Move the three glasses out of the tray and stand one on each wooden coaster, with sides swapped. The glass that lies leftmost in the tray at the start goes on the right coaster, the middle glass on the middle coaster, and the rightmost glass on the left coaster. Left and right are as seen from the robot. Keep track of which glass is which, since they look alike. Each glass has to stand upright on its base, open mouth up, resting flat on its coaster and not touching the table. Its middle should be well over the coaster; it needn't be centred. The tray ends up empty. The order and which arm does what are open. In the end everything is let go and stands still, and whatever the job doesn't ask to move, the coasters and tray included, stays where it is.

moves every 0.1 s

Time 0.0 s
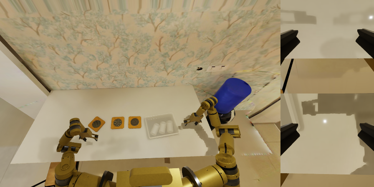C551 R618788376500600503600500504092e653737338 L381790344499600497600501502091e345743319

R494502501499500501500e497500502
R476506504497501504500e488499507
R454510507494503506500e475498514
R439512509492503506500e464494519
R431513510492503504500e458488522
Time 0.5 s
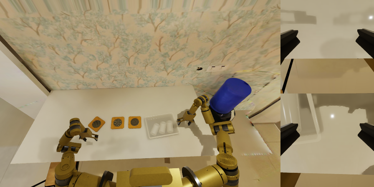C551 R599794379493600494600507497092e643735343 L381790344500600497600501502091e345743319

R433513510493504501500e454483522
R442511509495504498500e455480520
R454509509497503496500e459479516
R468505509499502495500e467480512
R482502505500501496500e480487507
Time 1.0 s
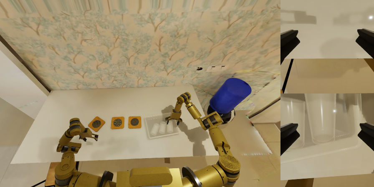C551 R577799383499599488599500488092e624727351 L381790344500600497600501502091e345743319

R491499502e492494503
R497499500
hold
hold
hold
R498501499
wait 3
R500505498496500501494 L504496502502503498500
R500511496491499502494 L508493505504507496500
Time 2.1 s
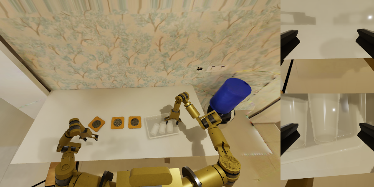C551 R576801383499599484599499489089e621724351 L382790345501600498600499499091e345742319

R499513495489499502491 L509492506505508495500e483487494
R498512495490500501495 L510491505505507495500e478483492
R497511494490500501500 L504491505505507496500
R497511494490499502500 L507491506505507495500
R496510495494500501500 L508492505505506495500
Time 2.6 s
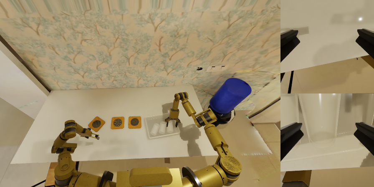C551 R577808380498594466600499491082e610719353 L387785348511599507598490484091e339738316

R495508495 L507492505504507496500e488492493
R498510496 L507493505504507496500e488492493
R500511496 L505492505505506496500
R500512495 L508492505505506496500
R500513495 L508492505504507496500
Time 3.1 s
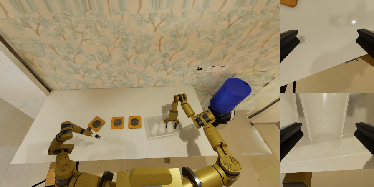C551 R575812379497594466600500491082e609722352 L392781351520597514594485470091e335737313

R500513495 L509492505504507495500
R500513495 L509492504505507495500
R500508497500500500494 L504496502503504497500
R500503499500500500494
R500500500500500500489
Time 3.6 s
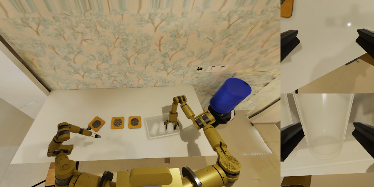C551 R575816377497594466600500491076e611725351 L394778353526595517591482462091e334738311

R500500500500500500489
R500500500500500500489
R500500500500500500489
R500500500500500500489
R500500500500500500489
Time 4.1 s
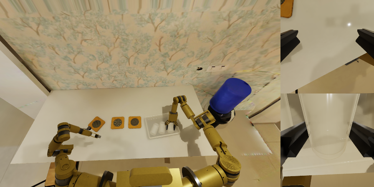C551 R575816377497594466600500491061e611725351 L394778353526595517591482462091e334738311

R500500500500500500489
R500500499500500500494
R500500500500500500494
R500495500500500500494 L504497502501503498500
R499489500500500500504 L508493504503506496500
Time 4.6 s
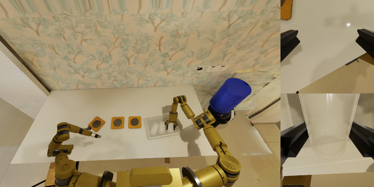C551 R575815377497594466600500491061e611725351 L395777353528594517589481458091e334738310

R500488501 L509492505504506496500
R500488501 L509492505505507496500
R501488502504500500500 L509492504505507495500
R501487504508500499500 L509493504504507495500
R504489504510499498500 L508493504504507495500
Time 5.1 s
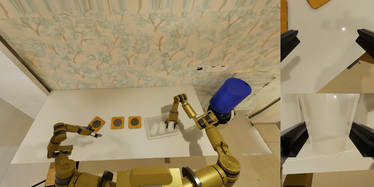C551 R574808379497596474600500490061e616726351 L400773356538590521581479445091e333740308

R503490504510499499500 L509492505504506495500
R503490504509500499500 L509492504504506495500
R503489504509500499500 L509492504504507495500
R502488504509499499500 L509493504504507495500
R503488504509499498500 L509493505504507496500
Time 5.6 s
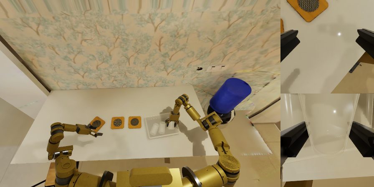C551 R575802381499600490600500490061e625728350 L404769359548584523571478433091e334743307

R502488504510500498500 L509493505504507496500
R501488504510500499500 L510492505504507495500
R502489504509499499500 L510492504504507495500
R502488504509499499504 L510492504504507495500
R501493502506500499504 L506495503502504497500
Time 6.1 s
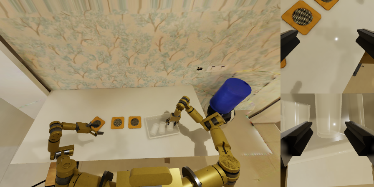C551 R575796383500600507600500491053e629728349 L409765361558579523560479423091e335745307

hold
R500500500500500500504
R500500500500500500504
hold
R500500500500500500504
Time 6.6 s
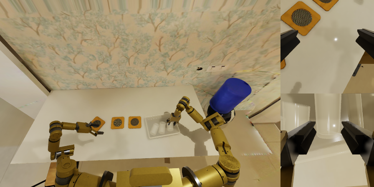C551 R575795383500600508600500490043e629729349 L409765361558578522559478423091e336745307

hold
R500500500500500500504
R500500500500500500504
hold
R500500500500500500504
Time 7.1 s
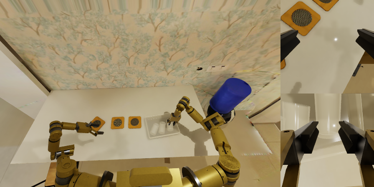C551 R575795383500600508600500490034e629729349 L409765361558578522559478423091e336745307

hold
R500500500500500500504
R500500500500500500504
hold
R500500500500500500504
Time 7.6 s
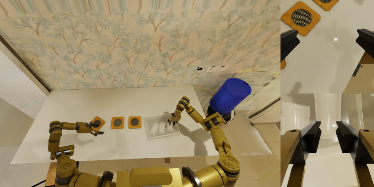C551 R575795383500600508600500490025e629729349 L409765361558578522559478423091e336745307

hold
R500500500500500500504
R500500500500500500504
hold
R500500500500500500504
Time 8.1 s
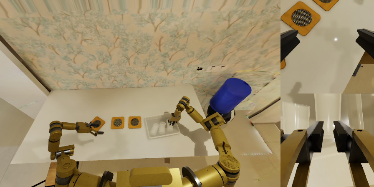C551 R575795383500600508600500490016e629729349 L409765361558578522559478423091e336745307

hold
R500500500500500500504
R500500500500500500504
hold
R500500500500500500504
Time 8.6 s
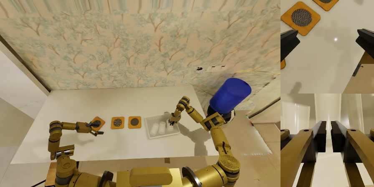C551 R575795383500600508600500490007e629729349 L409765361558578522559478423091e336745307

hold
R500500500500500500504
R500500500500500500504
hold
R500500500500500500504
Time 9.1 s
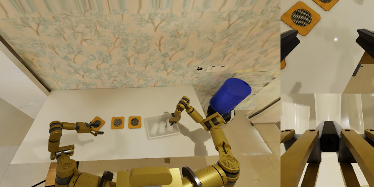C551 R575795383500600508600500490000e629729349 L409765361558578522559478423091e336745307

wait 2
R500500500500500500540
R500500500500500500540
R500500500500500500540
R500500500500500500540
R500500500500500500540
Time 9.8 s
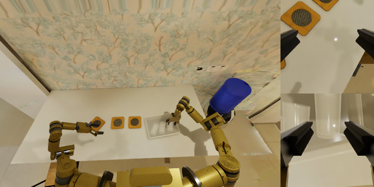C551 R575795383500600508600500490061e629729349 L409765361558578522559478423091e336745307

R500500500500500500528
R500500500500500500512
hold
hold
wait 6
R501506501495500501500
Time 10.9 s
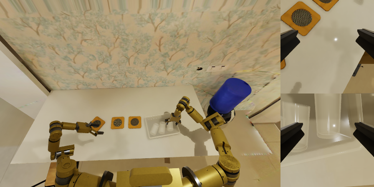C551 R575796383501600506600500491080e629728349 L409765361558578522559478423091e336745307

R502512502489500501500
R502512502489501501500
R499510501489501502500
R501512502488500502500
R500510502490501501500
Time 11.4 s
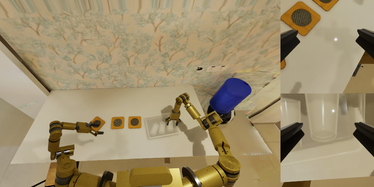C551 R578803383500599485600499491080e623726351 L409765361558578522559478423091e336745307

R499510502490501501500
R499512502488500502500
R499509501489501502500
R496507498495501501500
R496508497
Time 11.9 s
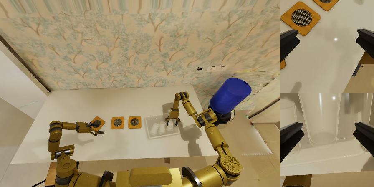C551 R578808384498596471600500490080e612719353 L409765361558578522559478423091e336745307

R499511496
R500512496
R500512496
R500513496
R500513496
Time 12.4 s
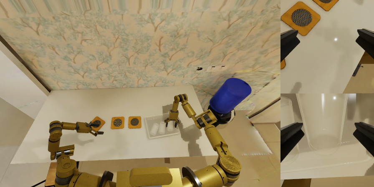C551 R577814383497596471600500491080e613723352 L409765361558578522559478423091e336745307

R500513495
R501508497499500500492
R501503499499500500492
R499500500500500500484
R499499500500500500484
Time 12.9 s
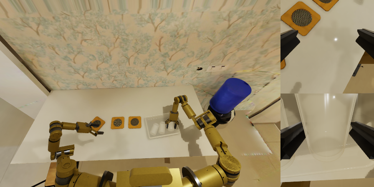C551 R577817381498596470600500491066e613725351 L409765361558578522559478423091e336745307

R500500500500500500484
R500500500500500500484
R500500500500500500492
R500500500500500500492
R500495500500500500492
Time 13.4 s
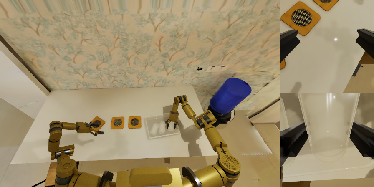C551 R577817381498595470600499491061e613725351 L409765361558578522559478423091e336745307

R500490500
R500487500
R500487500
R501487503504500499490
R501487505507500499490
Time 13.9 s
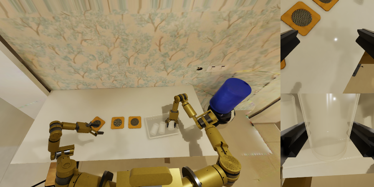C551 R576810382498597474600500490061e616725351 L409765361558578522559478423091e336745307

R503489505508499499490
R503489504508500499490
R502489504509500499490
R503489504509500499490
R503489504508499499490
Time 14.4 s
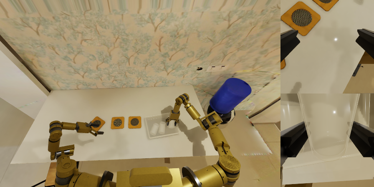C551 R576803385499599490600500490061e624727350 L409765361558578522559478423091e336745307

R502488504508499499490
R502488504508500499490
R502488505508500499490
R502488505508500499490
R501488504509500499490
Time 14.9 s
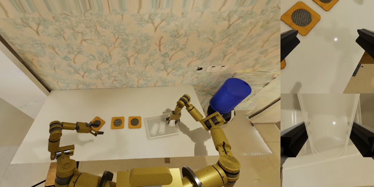C551 R576797387500600505600501490061e629727350 L409765361558578522559478423091e336745307

R501493502505500499490
R501498501
hold
hold
hold
R497499505503499499490e498499501
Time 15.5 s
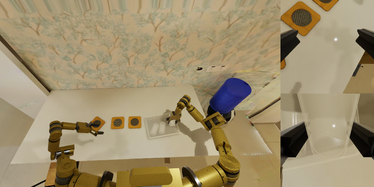C551 R577796387501600508600500490061e629727350 L409765361558578522559478423091e336745307

R485496519511497497490e491496503
R467487536522493497490e482492505
R445471547531488498490e475488507
R421453549538484500490e468482508
R396434537541478504490e464478508
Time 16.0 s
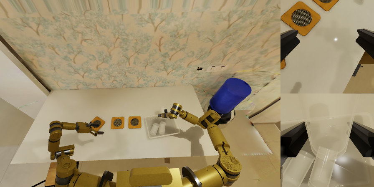C551 R550782408496583556600500508061e619721352 L409765361558578522559478423091e336745307

R378421513541472508490e464475506
R372416483538469511490e466474504
R378421454532467512490e468474502
R397436436525469511490e473476501
R426455437518475508490e479481500
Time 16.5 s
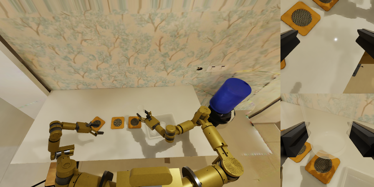C551 R493745391445535576581502558061e604710353 L409765361558578522559478423091e336745307

R456475455510484504490e487488499
R484490482504493501490e495495500
R496498496
hold
hold
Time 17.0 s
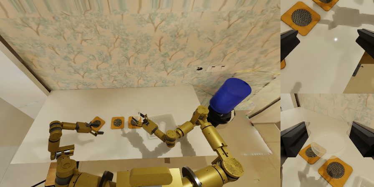C551 R485740382436529571575500567061e602708353 L409765361558578522559478423091e337745308

hold
L510496504501502498500e505501505
L538484515504509493500e518501520
L572466526507516486500e536499537
L599449531511521483500e552493550
L613436528514524483500e563483556
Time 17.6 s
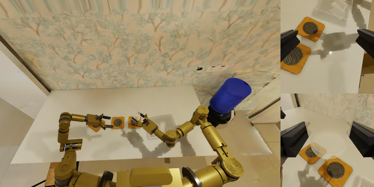C551 R485740382436529571575500567061e602708353 L441749373577563515533481408091e351743322

L615429520515524484500e567472554
L605431511515521488500e563466544
L585444504514516492500e553467533
L553464499509510495500e534477518
L521485498503504498500e514490507
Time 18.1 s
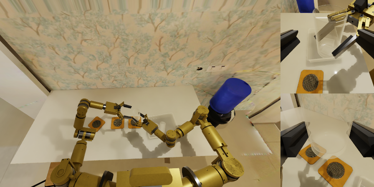C551 R485740382436529571575500567061e601707353 L482723379588547503504499400091e375731341

L505496499
hold
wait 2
R497497500 L504503500
R493496500 L508505500
R494497500 L506504499
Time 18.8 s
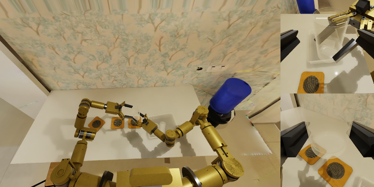C551 R484740382437529572575500566061e600707352 L484723380588547503504500400091e376731341

R494497499 L505503499
R494496500e492488499 L507504499
R494496500e492487499 L507504499
R494494500 L506504499500500500493
R494496499 L506504499500500500493
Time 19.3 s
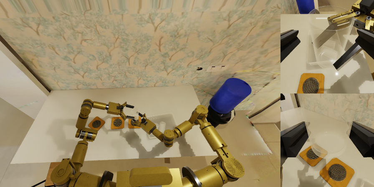C551 R481738382437529572575500566061e598704352 L487725379588547504504500400088e378732341

R494497499 L506504498500500500488
R495498500 L504503499500500500493
R497498500 L502501499500500500486
Re498494500 L501500499500500500486
Re498494500 L500500500500500500486
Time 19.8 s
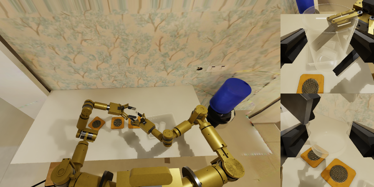C551 R480737382436529572575500566061e596702352 L489726379588547504504500400066e379733341

L500500500500500500486
L500500500500500500486
L500500500500500500486
L500500500500500500493
L500500500500500500493
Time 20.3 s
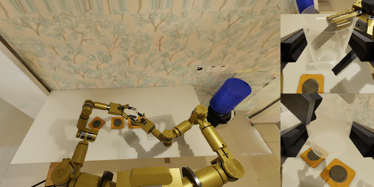C551 R480737383437529572575500566061e596702352 L489726379588547504504500400062e379733341

R500500499500500500521 L500501500500500500493
R500500500500500500521
R500500500500500500517
hold
hold
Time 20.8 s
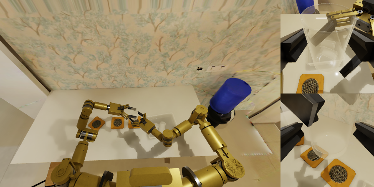C551 R480737382436529572575500566081e596702352 L489726379588547504504500400062e379733341

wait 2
R503497497 L497496502
R505493494 L493492503
R506491493 L491491504
R506491493 L491491505
R503494496e499489499 L495494504
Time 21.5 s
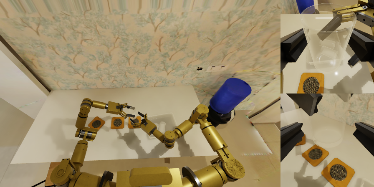C551 R482734379436529571575500567081e596699352 L486723380588547503504500400062e378731342

R501497499e498492499 L498497502
hold
hold
hold
L496502504e498501499
L485510516499498499490e492507496
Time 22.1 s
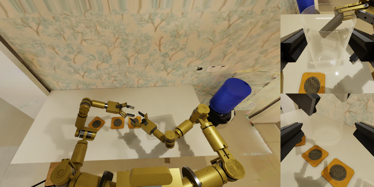C551 R482733379436529572575500566081e597697352 L484724382588547504504500400062e376731341

L469521531497494497490e483516490
L451534543496491496490e474524484
L434547550496489496490e467527478
L419559550496487496490e462528472
L405569545497485497490e458528466
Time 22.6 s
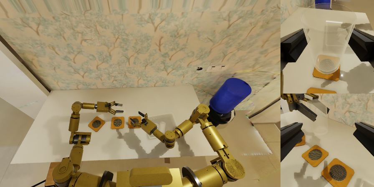C551 R482733379436529572575500566081e597697352 L452745404590541518521497402062e362742331

L394575536497484499490e457524462
L388578525497484501490e458519461
L387575512498485503490e460514460
L392569500499486504490e463509461
L403558492499487504490e467505463
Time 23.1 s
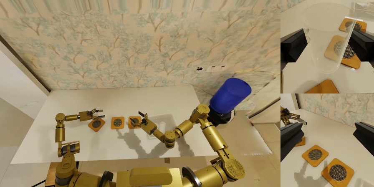C551 R482733379436529572575500566081e597697352 L397781410581544539545498411062e344750312

L418547487499489505490e473502469
L438534487499492504490e481500477
L463519491500496502490e489498487
L485507496e495499495
L496502499
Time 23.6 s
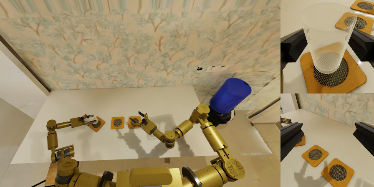C551 R482733379436529572575500566081e597698352 L375793406575547546553500415062e336750303

hold
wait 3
R503502506499503500500e499502500
R513506523495508499500e500507500
R528515542491515498500e504513501
R547527557486523497500e505519501
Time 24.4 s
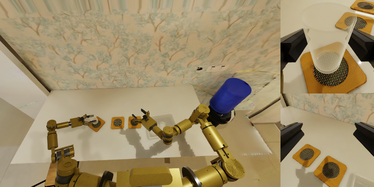C551 R490737392449537578584503554081e597701352 L375793406575547546553500415062e336750303

R562543558479527496500e507525501
R576559550473528495500e510528501
R586574533467528494500e512530500
R589583510463527494500e511531499
R583585484459524496500e511530498
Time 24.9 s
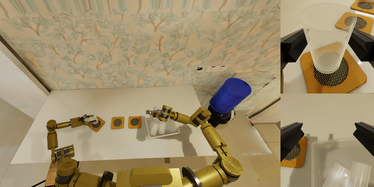C551 R531772409493581558600506504081e602715352 L375793406575547546553500415062e336750303

R571579462458520498500e512528497
R557566449460517500500e511526496
R541551444463513503500e510523496
R527535448469509505500e510519496
R517522459477507505500e508514497
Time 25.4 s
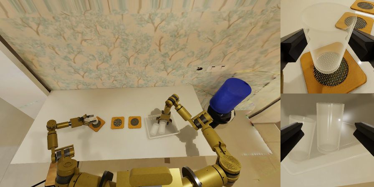C551 R555799384499600497598500479081e607726351 L375793406575547546553500415062e336750303

R509512475486504503500e505508498
R504505490494502501500e502503499
R501501498
hold
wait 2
R499504498496500501500 L501503499
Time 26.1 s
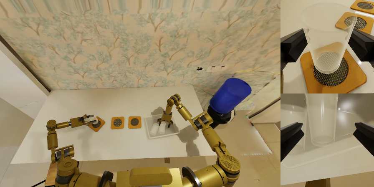C551 R557801380497599487597500476081e607727350 L375793406575548547553500415062e336751302

R498508497492501502500 L501506498
R498510496490502503500 L502508497
R497509496490501503500 L502509497
R497509495490502503500 L502509497
R495508495490502503500 L501509497
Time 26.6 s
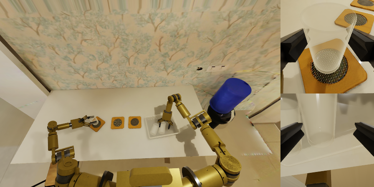C551 R557807378493595470597499474081e602723351 L375797404574548547553500415062e337752301

R496508496495501502500 L501507498
R495507495 L501506499
R499511496 L501505500
R500512495 L500505500
R499512495 L500504500
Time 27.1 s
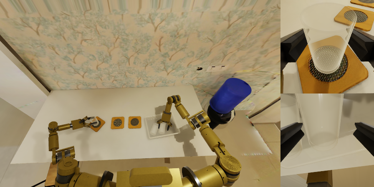C551 R555811376491594467597500474081e600723350 L375800404574548546553500415062e337753301

R499513495 L500503500
R500513495 L500502500
R500513495 L501502500
R500508497499500499493 L501501500500500500526
R500503499499500500493 L500501500499500500526
